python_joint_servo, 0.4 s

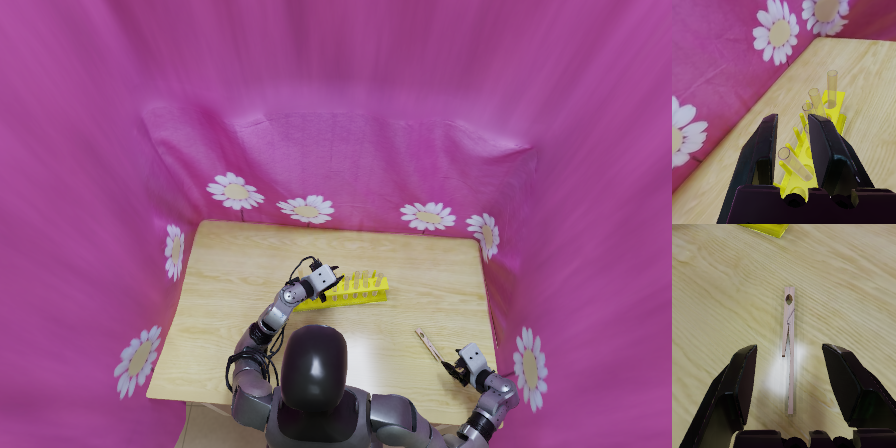R joints 8 -45 -39 14 14 5 83, 183 -339 91, 58 50 -64, 62 -79 -4, 49. L joints -55 27 -18 -26 -17 65 -26, 355 -11 214, 62 -70 -35, -78 -56 -28, 22. Camera -97 -26 1172, 54 3 -84, 7 -100 1
right.servo_j([0.141, -0.792, -0.682, 0.251, 0.239, 0.094, 1.453])
right.gripper.move(0.049)
left.servo_j([-0.958, 0.468, -0.308, -0.449, -0.289, 1.132, -0.455])
left.gripper.move(0.022)

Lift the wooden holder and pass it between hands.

right.servo_j([0.271, -0.809, -0.674, 0.298, 0.264, -0.002, 1.388])
right.gripper.move(0.045)
left.servo_j([-0.937, 1.078, -0.224, -0.539, -0.298, 0.694, -0.957])
left.gripper.move(0.042)
